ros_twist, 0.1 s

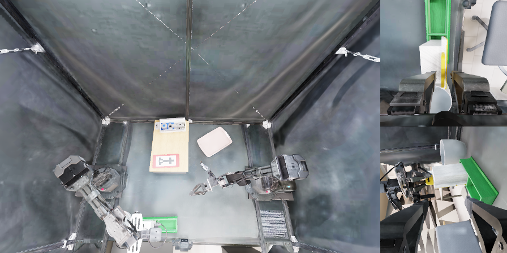R -82 -31 173, -34 93 -16, 1 -17 -99, 49. L -253 210 192, -2 -2 -100, -100 -5 2, 23. Camera -164 1 1135, 44 -2 -90, 1 -100 3

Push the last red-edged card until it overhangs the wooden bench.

right_twist: {linear: {x: 0.087, y: -0.020, z: -0.020}, angular: {x: 0.04, y: 0.12, z: -0.32}}
right_gripper: {position: 0.030}
left_twist: {linear: {x: 0.005, y: 0.002, z: 0.060}, angular: {x: -0.13, y: 0.10, z: -0.01}}
left_gripper: {position: 0.024}
